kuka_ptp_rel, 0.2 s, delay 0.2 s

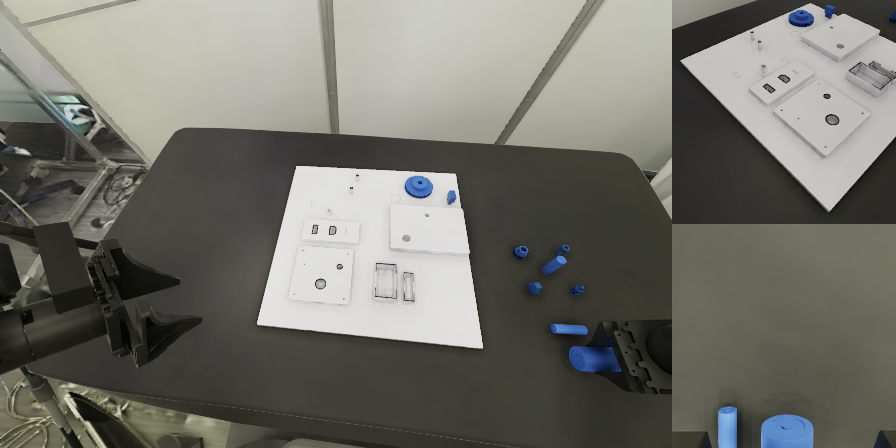R joints -19 93 59 -47 14 69, 277 -343 47, 7 -27 -96, -100 -3 -6, 29. L joints 25 75 47 -32 54 55, 296 262 119, 60 -61 -51, -70 -71 2, 74. Camera 191 13 515, 54 8 -84, 8 -100 -4

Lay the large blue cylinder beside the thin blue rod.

R: PTP_REL {A1 0.00, A2 -0.01, A3 -0.06, A4 0.13, A5 -0.01, A6 0.07}
R: GRIP(22.2)
